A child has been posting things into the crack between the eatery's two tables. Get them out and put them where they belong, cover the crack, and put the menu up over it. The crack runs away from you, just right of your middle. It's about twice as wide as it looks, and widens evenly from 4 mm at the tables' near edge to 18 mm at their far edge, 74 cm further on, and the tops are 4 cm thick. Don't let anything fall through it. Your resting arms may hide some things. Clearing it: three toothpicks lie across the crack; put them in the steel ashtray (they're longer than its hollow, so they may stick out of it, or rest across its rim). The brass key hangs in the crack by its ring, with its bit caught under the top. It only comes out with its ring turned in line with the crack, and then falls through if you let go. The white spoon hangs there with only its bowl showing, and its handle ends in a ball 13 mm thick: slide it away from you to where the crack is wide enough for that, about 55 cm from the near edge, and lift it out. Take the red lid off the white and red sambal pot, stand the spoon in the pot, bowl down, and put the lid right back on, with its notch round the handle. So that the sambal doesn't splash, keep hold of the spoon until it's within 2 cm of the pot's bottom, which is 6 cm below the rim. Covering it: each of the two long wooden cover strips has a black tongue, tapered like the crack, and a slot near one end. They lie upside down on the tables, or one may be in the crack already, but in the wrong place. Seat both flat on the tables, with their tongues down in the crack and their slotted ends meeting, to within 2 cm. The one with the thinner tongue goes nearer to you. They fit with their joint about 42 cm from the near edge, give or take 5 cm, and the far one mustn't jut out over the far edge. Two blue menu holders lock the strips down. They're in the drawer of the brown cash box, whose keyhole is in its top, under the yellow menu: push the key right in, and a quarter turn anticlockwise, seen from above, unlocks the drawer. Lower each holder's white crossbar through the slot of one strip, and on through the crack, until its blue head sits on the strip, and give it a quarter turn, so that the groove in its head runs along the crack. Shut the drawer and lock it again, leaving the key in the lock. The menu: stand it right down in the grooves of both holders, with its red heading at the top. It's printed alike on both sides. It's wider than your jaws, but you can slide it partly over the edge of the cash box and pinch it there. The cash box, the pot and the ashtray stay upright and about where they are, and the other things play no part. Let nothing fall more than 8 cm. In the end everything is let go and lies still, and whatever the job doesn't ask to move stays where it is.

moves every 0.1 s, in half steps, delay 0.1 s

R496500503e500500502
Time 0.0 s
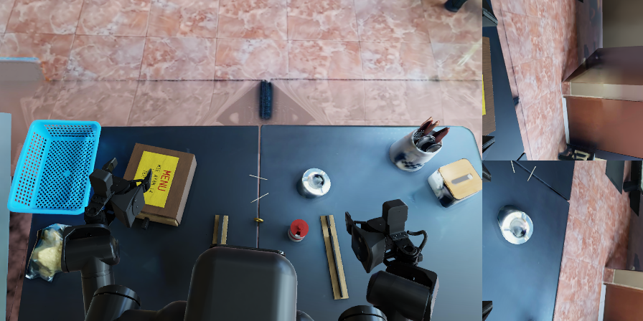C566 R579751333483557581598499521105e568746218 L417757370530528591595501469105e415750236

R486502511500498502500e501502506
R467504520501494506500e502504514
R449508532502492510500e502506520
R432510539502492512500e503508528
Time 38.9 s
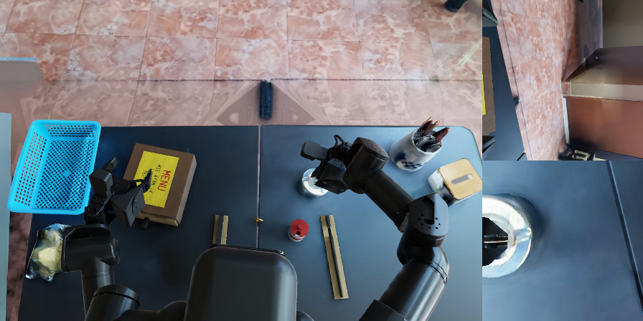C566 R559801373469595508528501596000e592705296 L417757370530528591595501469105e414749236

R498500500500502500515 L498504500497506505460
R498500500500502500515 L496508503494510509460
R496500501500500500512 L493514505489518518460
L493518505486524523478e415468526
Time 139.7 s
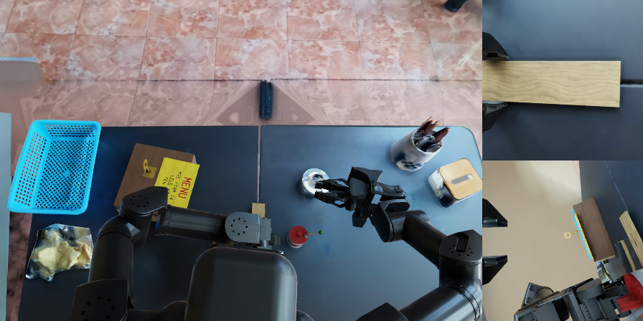C566 R550763347402504519481465408029e612702273 L508813317501600506400500505054e429723312

R478494437489526486500 L503498504500500500505
R474492425487528484500 L505486503
R472492426487530484500 L505476503
R473490432490526488500 L494452499
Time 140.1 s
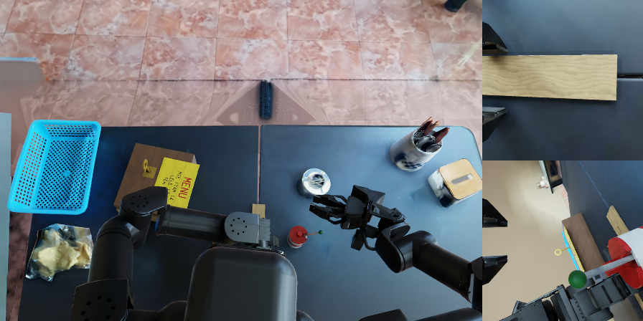C566 R545763333411520541454462419029e620692258 L507811316499600505400499506059e426722312

R474492438490524490500 L479436498
R479494453492518491500 L481438497
R479496453492518491500 L468456494
R481498453492520489500 L450470491501502496500
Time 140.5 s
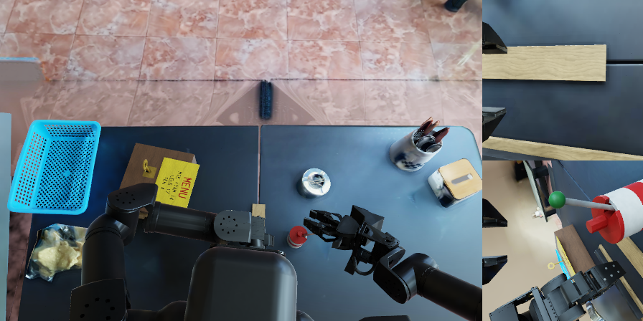C566 R542763325421529553439463430029e623687246 L499802315500600505400499506059e418718312

R480498447490518492500 L441478490
R481498449490520492500 L443482486
R481500449490520490500 L440484484502504498500
R478500447490518492500 L441486486
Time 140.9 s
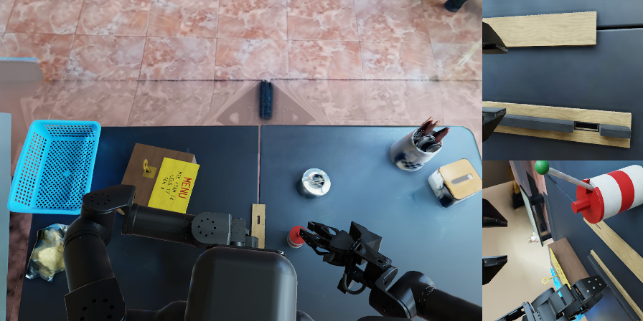C566 R539763317431538561428465440029e623685240 L487799312500600506400499507059e406715310

R478504447490524490500 L441486486
R477510441489528486500 L439486487502502498500
R478506455490516492500 L462490491
R482522467488516492500 L491494497
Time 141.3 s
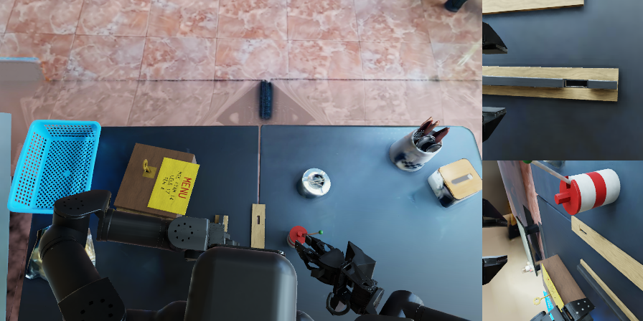C566 R536764308445547569417468455029e623685238 L475798309499600506400499508059e396712306

R490538477489526486500 L507494505
R486556476487528486500 L505496505
R487566484487528486500 L505496505
R492574489487528484500 L507496505
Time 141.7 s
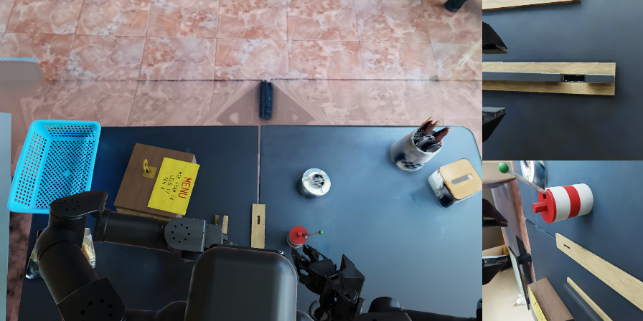C566 R536774306467557575406477477029e621694248 L475798309500600506400499508059e395711305

R492576491487528486500 L507496505
R493576493487528486500 L507496505
R493572495487528486500 L507496505
R493544497492516491500 L507496505
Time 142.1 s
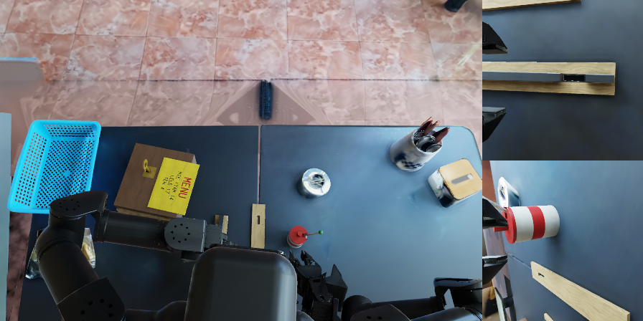C566 R537789305491566574401487500029e614708260 L475798309500600506400499508059e395711305

R493538497495512493500 L505496505
R502540500494518489500 L505496503
R496540499494516491500 L504498501
R496530499495512495500
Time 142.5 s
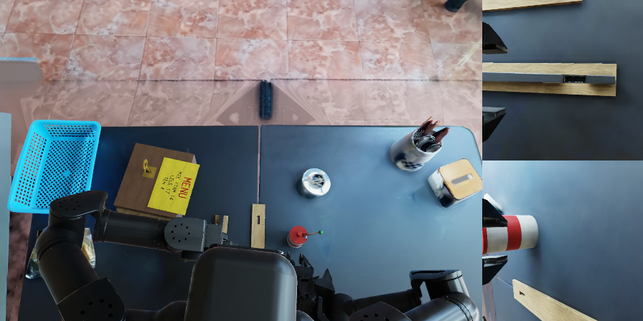C566 R536796305503569572401493511029e608717265 L475797309500600506400500508059e395711305

R500526498495510495500
R500520500497508494500
R498516500497506496500
R498514500498506498500
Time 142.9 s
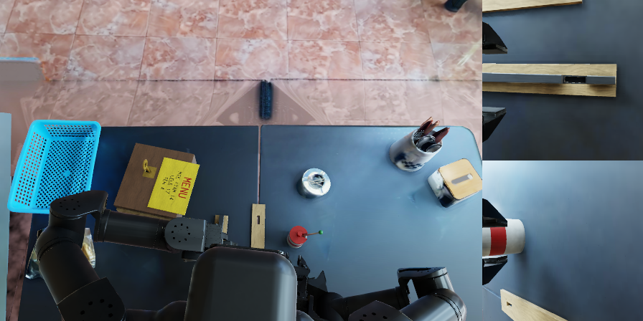C566 R536801305510571570401497517029e604721267 L475797309500600506400500508059e395711306

R500512500500506498500
R500512500499504496500
R500512500497504496500
R500512502498504498500e493512493
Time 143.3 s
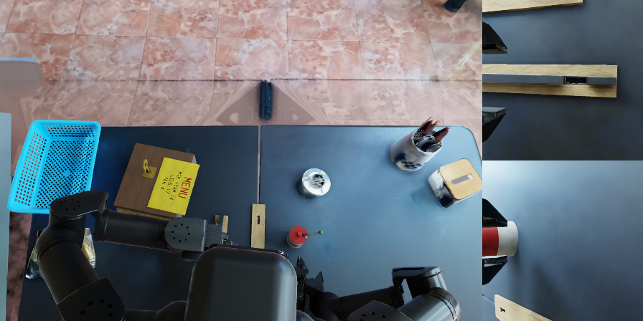C566 R536803305514572568402499520029e602724267 L476797309501600506400500508059e395711306

R500506500e496508491
hold
hold
hold
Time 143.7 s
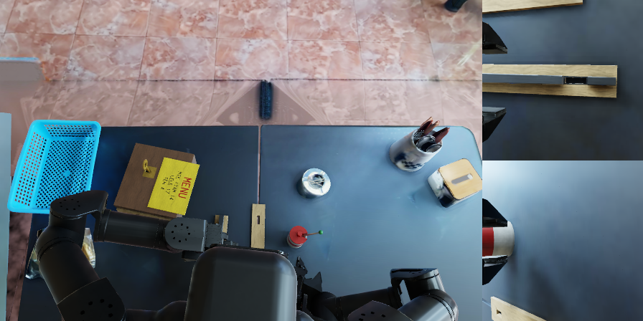C566 R536804305514572568402500521029e601725267 L476797309501600506400500508059e395711306

hold
R503506506
R504510511
R508518521
R507524527
R508520531
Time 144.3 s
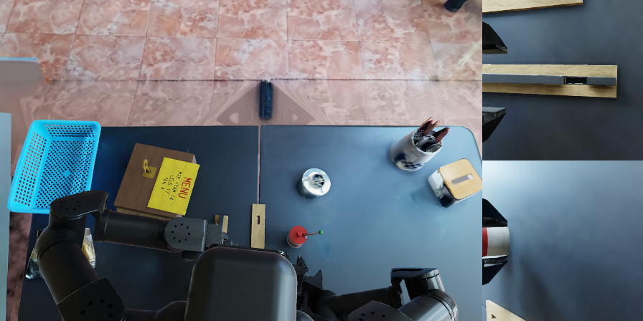C566 R537807307514572567402500521029e601725267 L476797309501600506400500508059e395711306

R508516531
R505506528
R504500524
R501498518
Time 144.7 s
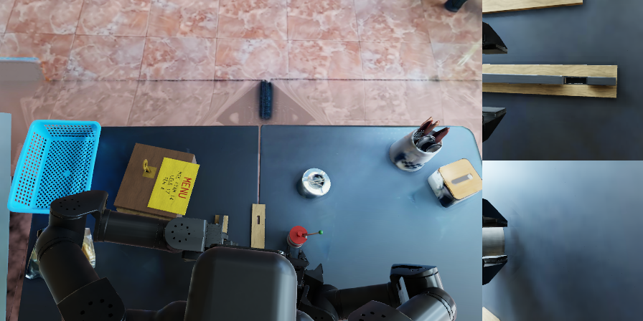C566 R539809312515572568402500521029e601725268 L476797309501600506400500508059e395711306

R503500518
R503500516
R503498516
R503498518
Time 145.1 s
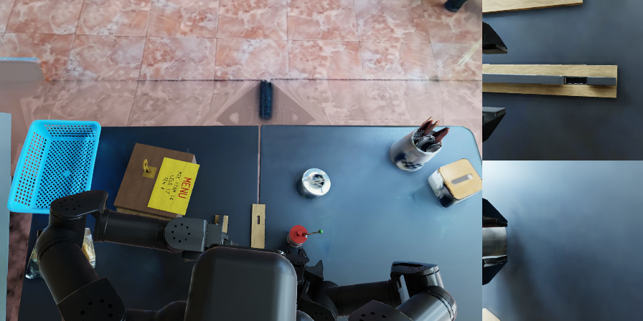C566 R539809315514572567402500521029e601724269 L476797309501600506400500508059e395711306

R503498518
R504498513
R504498511
R504500513
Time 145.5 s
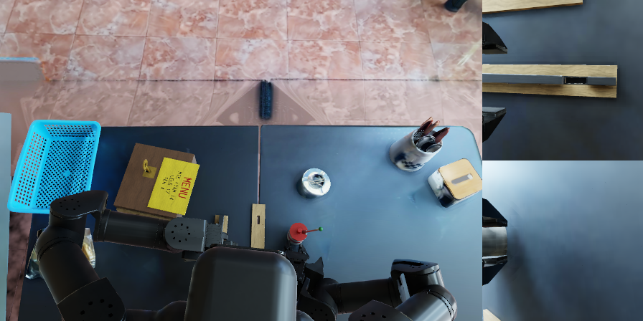C566 R539809316514572568402500521029e601724270 L476797309501600506400500508059e395711306

R504498511
R504498511
R502498512
R502498510
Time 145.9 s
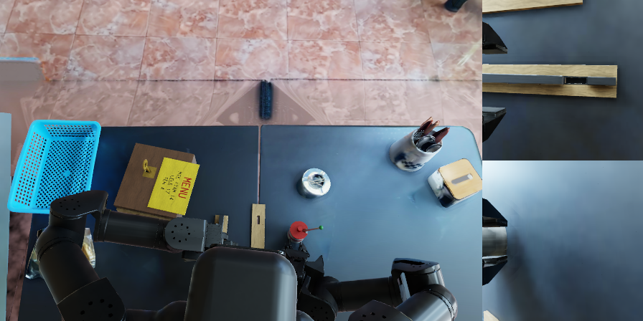C566 R540809318514572568402500521029e601723270 L476797309501600506400500508059e395711306

R501498508
R501500506
R501500506
R501500504
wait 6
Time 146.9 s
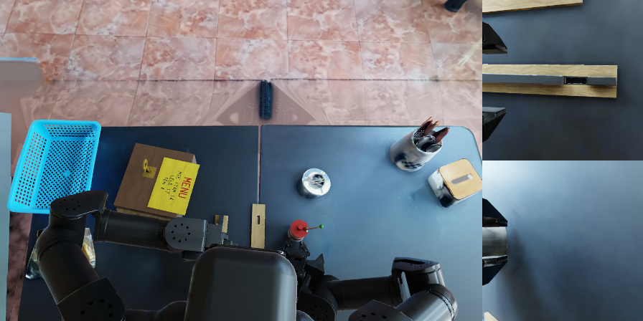C566 R540809318515572568402500521029e601723271 L476797309501600506400500508059e395711306

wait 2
L500510500500502500475
L502520500500502500475
L500534498500502502482
L497538496500502502495
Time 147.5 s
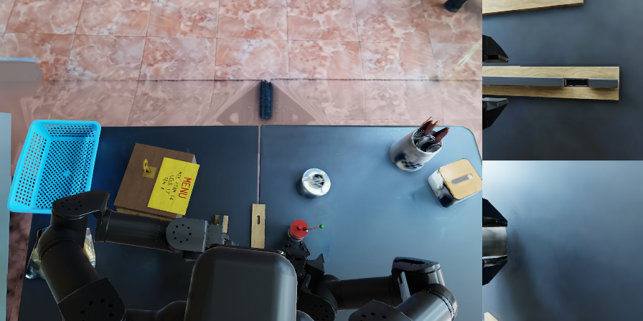C566 R540809318515572568402500521029e601723271 L477800310501600507400501509036e396712306

L495536497
L496526499
L496522499
L498520498
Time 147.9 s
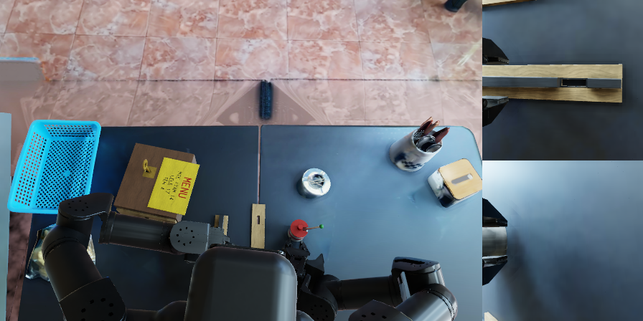C566 R540809319515572568402500521029e601723271 L477806310501600507400500510035e398715305

L495520497
L496518499
L496518499
L498516498
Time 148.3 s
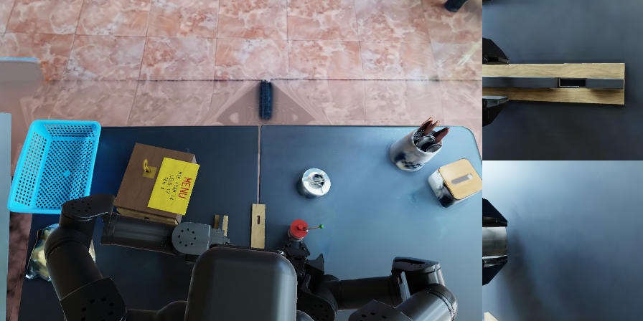C566 R540809319515572568402500521029e601723271 L477808310501600507400500510035e398716305

L496510499
L496504499
L496502499
L496502499
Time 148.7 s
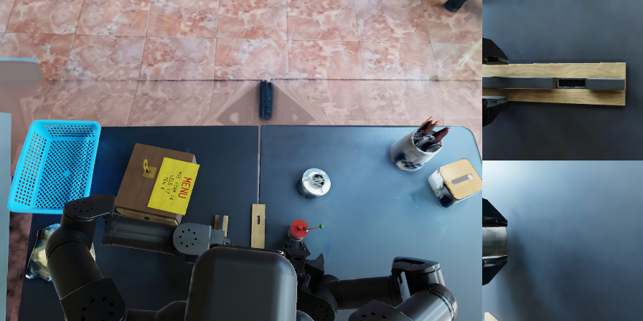C566 R540809319515572568402500521029e601723271 L476810309501600507400500510035e399716305

L496502501
L496502499
L498502500
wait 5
L498502498500502500465
L500500498500500500465
L498500500500500500477
L498500502500500500488
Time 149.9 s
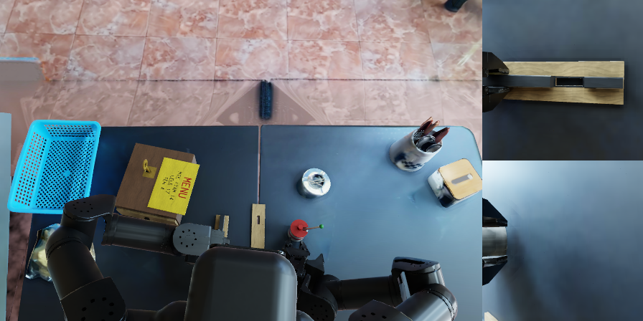C566 R540809319515572568402500521029e601723271 L476810309501600507401500510014e399716305

L500500502500500500487
L500500502500500500487
hold
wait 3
R499500492500502500534 L500478502
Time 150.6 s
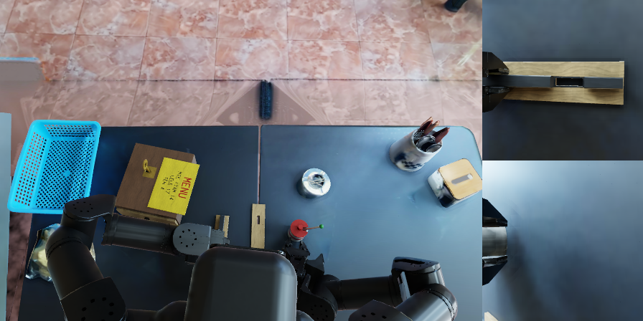C566 R540809319515572568402500521029e601723271 L476810309501600507401500511014e398715305

R497500482500502500534 L500456502
R491488461500500498525 L507434505501500494490
R488478443498498498508 L513424506500500488490
R489484453 L511446504500500490490
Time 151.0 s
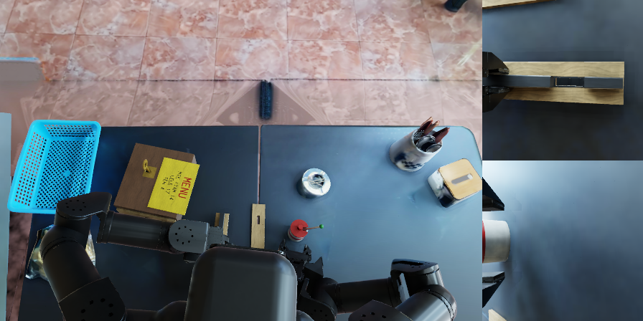C566 R538806314515571569402500522063e601723269 L477799309504600506401503510014e395712305

R496474456498500502500 L518468507499502484490
R497458452499500504500 L524478508498502476490
R496458446497498505500 L523478512498500476490
R508452456497496515500 L526476511497502472490
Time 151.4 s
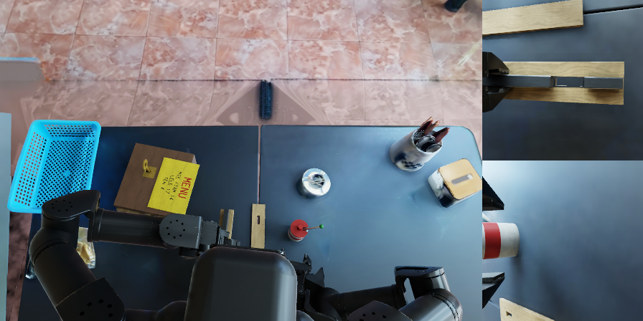C566 R537799306513571569402497521063e605720265 L481795311518598504402518511013e391709304

R521446460496494525500 L532472510498502466490
R526462475497498517500 L518480511500500478490
R531462478497496519500 L520482511498500478490e487486496
R533450478499492531500 L532476510496502468490e485484495
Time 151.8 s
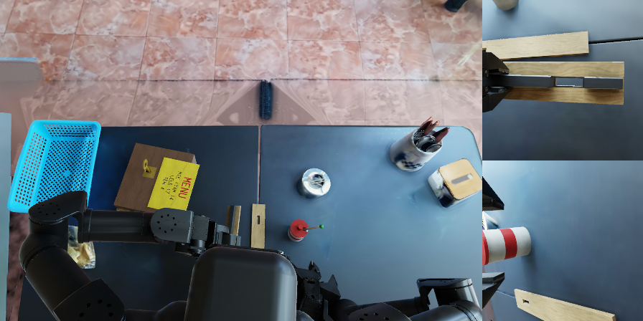C566 R539790301497573568403481516063e614710257 L487790312538593502408538512013e387707302

R537464479497498519500 L514484512498500480490
R535464479497500519500 L514484510498500480490
R529450479499494531500 L530474511497502470490
R535466481497498517500 L519484513498500480490
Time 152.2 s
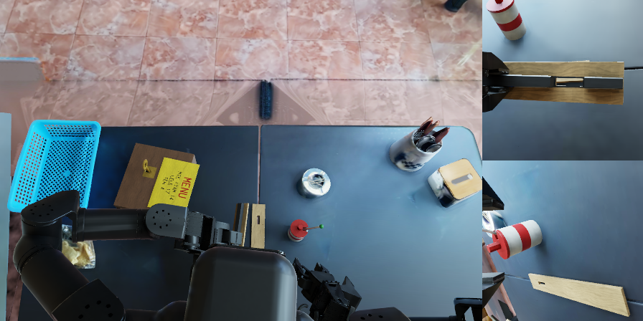C566 R544781297479571567408462512063e621695245 L493786314555583499417555512013e385705300

R529462491497498517500 L518486511498500478490
R513446496499492531500 L528478511496502468490
R516436511500494535500 L531474517496502464490
R502436524500494533500 L531474517498500464490
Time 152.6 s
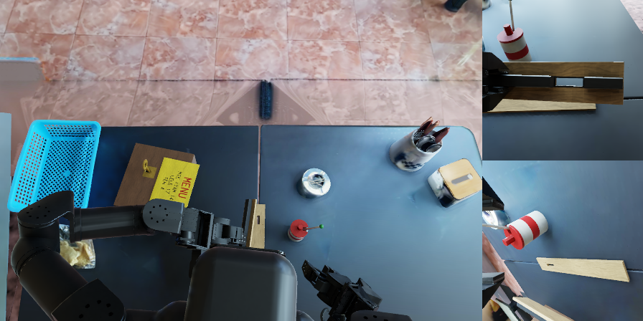C566 R547772295462567564417444509063e623679230 L499781315572570496431571511013e384706300

R491432538502494532500 L531476515498500464490
R483434542502494534500 L531476513496502464490
R491458530502496520500 L520486511498502480490
R491460528501494518500 L520486511498500480490
